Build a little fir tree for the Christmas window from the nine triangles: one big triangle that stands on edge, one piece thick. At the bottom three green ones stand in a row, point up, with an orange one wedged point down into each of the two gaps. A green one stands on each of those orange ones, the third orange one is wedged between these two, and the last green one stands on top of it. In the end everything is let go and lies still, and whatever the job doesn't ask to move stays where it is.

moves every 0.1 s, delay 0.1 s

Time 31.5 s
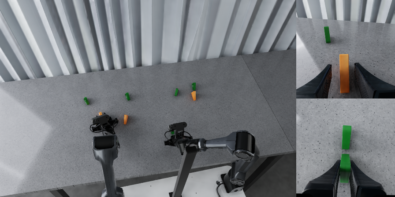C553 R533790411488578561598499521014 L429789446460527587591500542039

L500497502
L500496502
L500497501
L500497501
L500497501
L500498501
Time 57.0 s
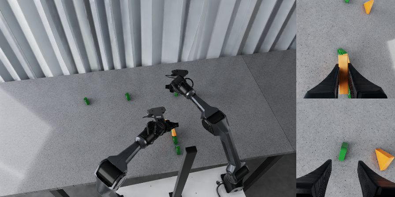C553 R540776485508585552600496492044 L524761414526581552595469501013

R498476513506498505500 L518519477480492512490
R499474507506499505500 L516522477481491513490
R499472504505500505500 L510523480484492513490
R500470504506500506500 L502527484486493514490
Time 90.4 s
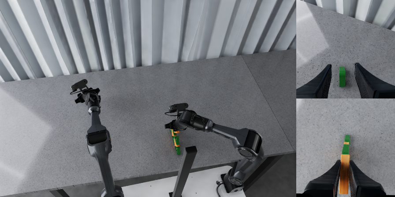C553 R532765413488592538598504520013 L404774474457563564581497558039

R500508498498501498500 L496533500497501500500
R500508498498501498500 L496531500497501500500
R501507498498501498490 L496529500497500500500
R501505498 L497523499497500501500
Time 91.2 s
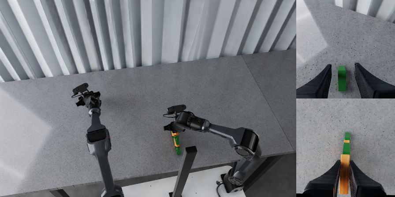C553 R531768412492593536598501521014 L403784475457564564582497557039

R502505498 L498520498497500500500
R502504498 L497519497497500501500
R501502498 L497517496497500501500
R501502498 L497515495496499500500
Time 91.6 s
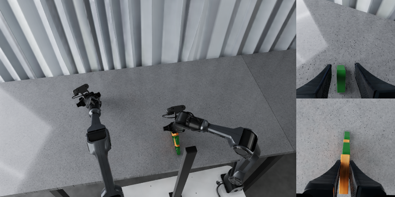C553 R531770412493593535598500521014 L403786476458563565582496557039

R502502498 L498514495496499500500
R502501498 L498513495496499500500
R501501498 L498512495496499500500
L498512495496499500500
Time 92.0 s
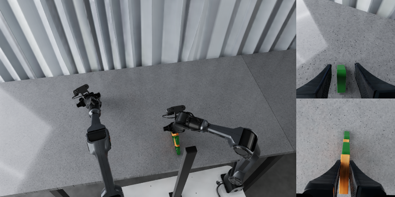C553 R532770412493593535598499521014 L403786476458563565582496557039

L498511496496500501500
L498508496
L498505497
L499503497
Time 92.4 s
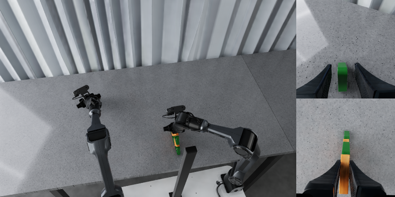C553 R532770412493594535598499521014 L403789475457565563582498557039

L499502498
hold
hold
hold
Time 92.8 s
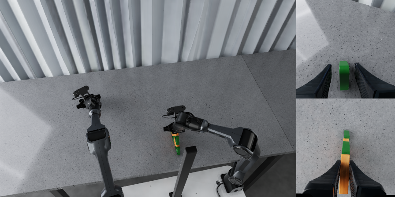C553 R532770412493594535598499521014 L403789475457565563582499557039

hold
R500500500500500500527 L500499500500500500460
R500500500500500500527 L500499500500500500460
R500500500500500500515 L500500500500500500476
L500499500501500500487
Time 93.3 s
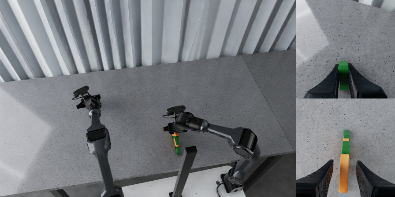C553 R532770412493594535598499521040 L403789475457565562582499557013

L500499500501499499487
L500499501501500500487
L501499501
R501493501500499501500 L502492499
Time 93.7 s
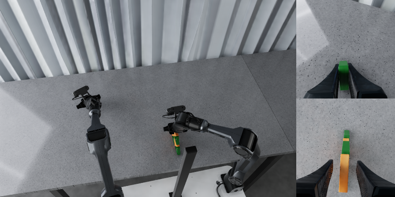C553 R532770412493594535598499521040 L403789474457565562582499558013

R501486501501499502500 L505486498
R504481503502498503500 L516478493
R507476505504497504500 L526471489500501500490
R507479506503497504500 L527474491
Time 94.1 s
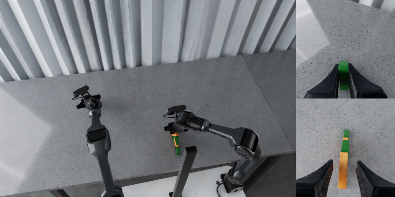C553 R533767412492593535598501522040 L405785472457566562582499558013

R510483507504496503500 L532479490501502499490
R512486508505494502500 L535485486500503499490
R514487509505493501500 L539488482500503499490
R509490509505494502500 L530490488
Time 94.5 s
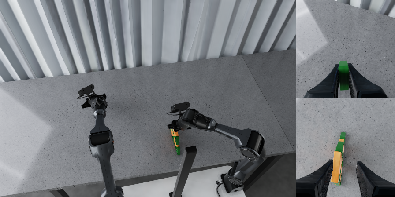C553 R537763413489592537596501527040 L416779467460566563583498555013

R508492509506493503500 L530491488500503500490
R509493510507492504500 L533492486499504500490
R510493511507491505500 L538492482499504500490
R506493510506493505500 L530494487499503501490
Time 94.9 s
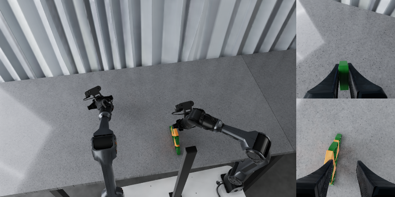C553 R542761414484590540594502534040 L427776463463566566586497551013

R505494509507492505500 L530495486499503501490
R506495509507491505500 L532496484498503501490
R508495510508491506500 L536495481497503500490
R504494510506493506500 L528497485498502500490
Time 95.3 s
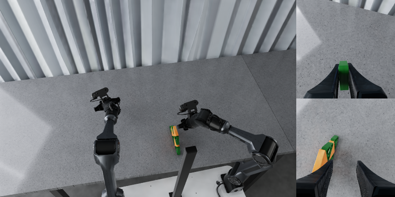C553 R546761415478588543591502541040 L438772458466566567588497547013

R503494510506492506500 L528498485498502501490
R504495510507491506500 L531500483497502500490
R505495511508490507500 L536499481497503501490
R502494510507492506500 L528501485497502501490
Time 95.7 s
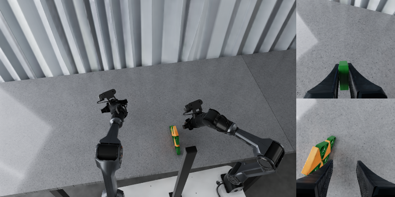C553 R550761417472585544587504549040 L449769453470566569590496544013

R501494510507493507500 L528501484497502501490
R501494511508493507500 L530502483496502501490
R503494512508492507500 L535501480496502501490
R500493511507493507500 L527503485496501501490
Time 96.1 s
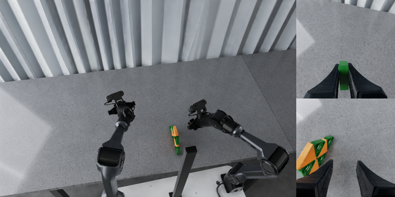C553 R555761418465582545583504556040 L462765447474566570592495539013

R499492511507493507500 L526504484496501501490
R499492511507494508500 L529504482496502502490
R500492512508494508500 L534503480496502502490
R498491512507496507500 L526504484496502502490
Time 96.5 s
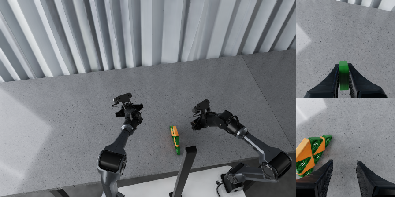C553 R557762418460580545578504562040 L471763443477567571593494536013

R498491512507496507500 L526504484496501502490
R499491513507496508500 L528505483496501502490
R500491513507496508500 L534504481496502503490
R498490512506497507500 L525504485497501503490
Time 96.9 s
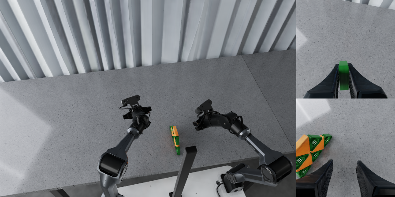C553 R560762419455577545574504567040 L482761437480568571594493533013

R499490513506498507500 L525503486497501503490
R500491513507498508500 L528501485497502503490
R501492513507497508500 L534499483497502503490
R499491513506498508500 L526500488498501503490
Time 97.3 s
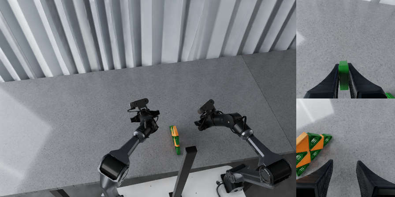C553 R562762420450575544570504572040 L493760432484569571596493528013

R500490514506499508500 L526500488498501503490
R502491513505499508500 L528499486498501503490
R503492513505498508500 L533498484498502504490
R501492511504499507500 L526501488498501504490
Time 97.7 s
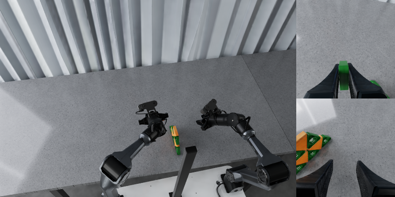C553 R564761422446571545566502575040 L504757426488569571597491525013

R501492510504498508500 L526502488497501505490
R502493510504498508500 L529504487497501505490
R503493511504496509500 L534504485497502505490
R501493510503498508500 L526506489498501505490
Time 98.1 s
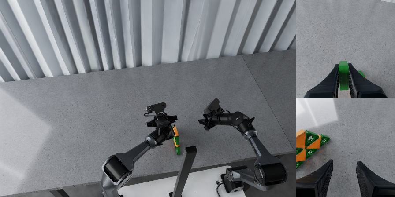C553 R567760423442568546562500579040 L514754421492570571597490521013

R501494510503497509500 L526506489498500506490
R503496511503497510500 L528506488498500506490
R503496511503496510500 L529506488498500506490
R501495511502497510500 L524507490499499506490
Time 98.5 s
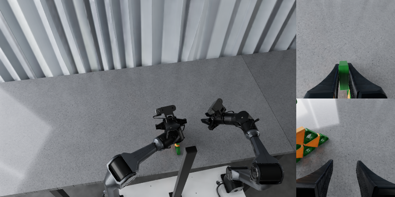C553 R570760424438564545556496583040 L526752415495571571598490518013

R504495512502496510500 L517512493499498507490
R507495512502495511500 L512516496500498507490
R507494512502495511500 L508517498500498507490
R504491511502495512500 L506516500500498506490
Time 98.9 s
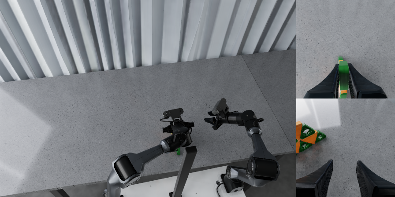C553 R574762425434562543552495585040 L531754413495571570598490517013

R499489511502498511500 L502512503501498507490
R498488511501500511500 L499511504501498507490
R499488511501501511500 L498510505501498507490
R500488511500501511500 L497511505501498507490
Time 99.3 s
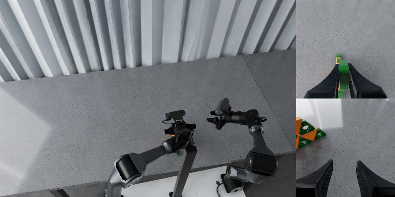C553 R577762426433561542550494587040 L532755412495572569598490517013

R500488511500500511500 L497512505501498507490
R500488511500500511500 L497513505501498507490
R497488509500501511500 L497512505501498507490
R495488508500501510500 L497512504501499507490
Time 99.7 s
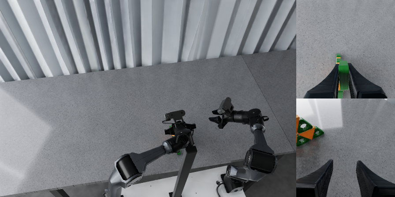C553 R580762428432561542549495587040 L532755412495572569598489518013

R493487508500501510500 L497511504501499508490
R492488507500501511500 L497511505501499508490
R492488507500501511500 L497511505502499508490
R492489507500501511500 L496511505502499508490
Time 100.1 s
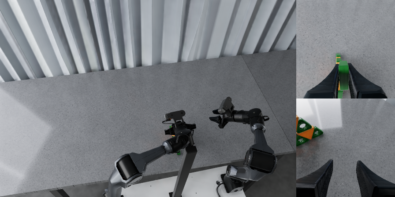C553 R579762428431559542550496587040 L533756413494571570598491518013

R493489506500501509500 L496509503501499506490
R495490505501501507500 L496506502500499504490
R496493504501501505500 L497503500
R498496502501500503500 L497501500
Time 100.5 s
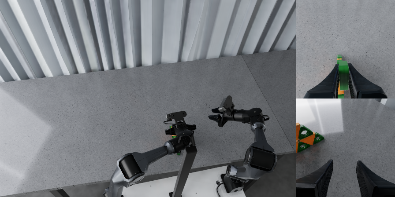C553 R578760429428555543550499586040 L532758413491571570598494518013

R499498501 L498500500
hold
hold
hold
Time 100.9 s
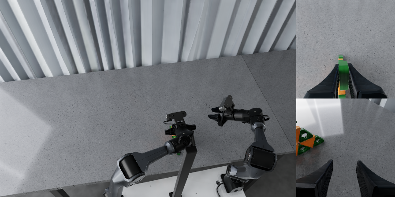C553 R578759430428554543550499586040 L532758413490571570598495519013

hold
L500503499
L500506498499500502490
L500505498
L501505498500500501504
L500506498500500501500
L500507499499499501506
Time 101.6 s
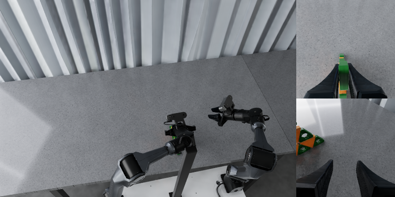C553 R578759430428554543550499586040 L532760413489571570598497519013

L501507499
L501505499499500501508
L500503499
L500502499
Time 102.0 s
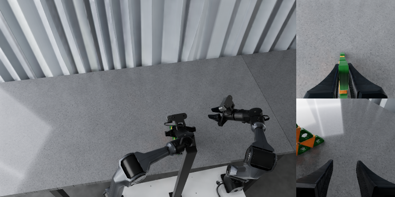C553 R578759430428554543550499586040 L532762413488571569598498519014

hold
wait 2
L500501500500500500526
L500501500500500500526
L500500500500500500514
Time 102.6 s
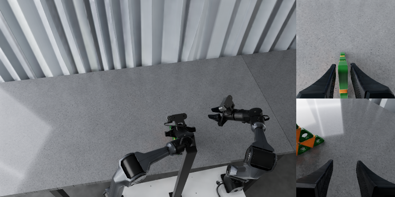C553 R578759430428554543550499586040 L532762412488571569598499519038

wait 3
L501491500
L500481500
L500472500508501500500
L500467501515502501500
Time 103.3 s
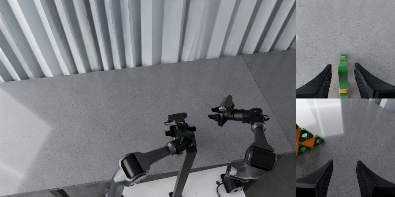C553 R578759430428554543550499586040 L532759413487570570598500518039

L499466501515501500500
L497467501511501500500
L496477501506500500500
L496484501504499499500
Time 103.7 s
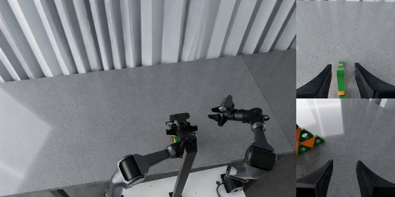C553 R578759430428554543550499586040 L533752412488561578599499516039

L497488501
L498488501
L498489501
L498489501
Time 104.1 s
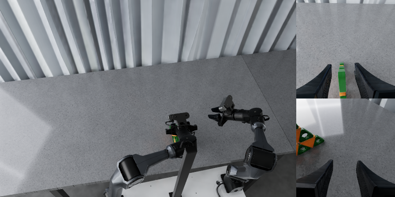C553 R578759430428554543550499586040 L532751413488560579599499516039

L498491501
L498493501
L498497500
L498499500
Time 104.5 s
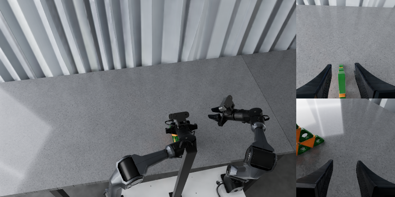C553 R578759430428554543550499586040 L532749413489559580599497516039

hold
hold
hold
hold
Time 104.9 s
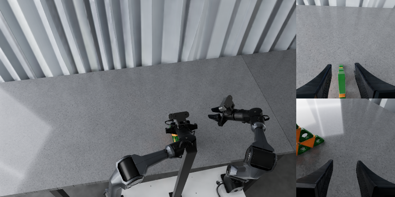C553 R578759430428554543550499586040 L532749413489559580599497516039

hold
hold
hold
hold
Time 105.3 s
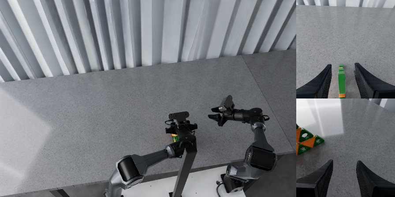C553 R578759430428554543550499586040 L532749413489559580599497516039

hold
hold
hold
hold
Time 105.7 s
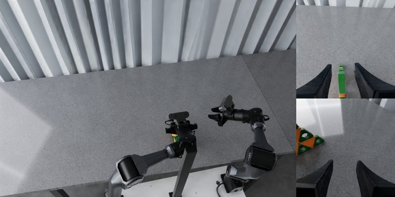C553 R578759430428554543550499586040 L532749413489559580599497516039

done
